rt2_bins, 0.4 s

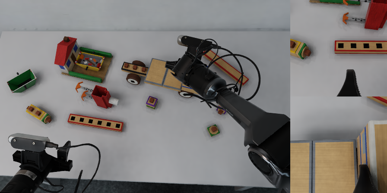R 416 -104 134, 48 -15 -86, -29 -96 0, 31. L 171 274 172, 75 -11 -65, -17 -99 -3, 56. Camera 1 -6 849, 41 6 -91, 1 -100 -6

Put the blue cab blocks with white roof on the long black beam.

0 129 128 138 128 128 128 255 128 128 128 128 128 128 110
